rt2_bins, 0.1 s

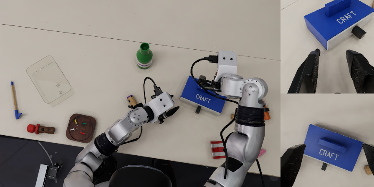R 378 -182 129, 39 8 -92, 7 -100 -6, 80. L 312 -72 51, 52 -70 -49, -80 -60 -1, 36. Camera 88 7 970, 25 3 -97, 14 -99 0

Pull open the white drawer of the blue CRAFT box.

0 127 126 121 125 137 117 1 128 128 128 128 128 128 144
